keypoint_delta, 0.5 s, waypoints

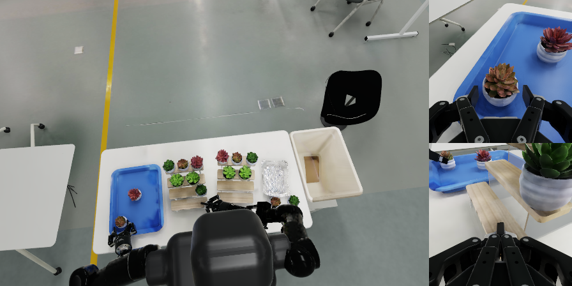R -78 1288 229, -86 42 29, 32 0 95, 0. L -510 1310 124, -40 57 72, 87 0 49, 70. Camera 1356, -1 91 41, 100 1 0

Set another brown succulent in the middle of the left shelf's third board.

R500500500 L493518511496502497504502501
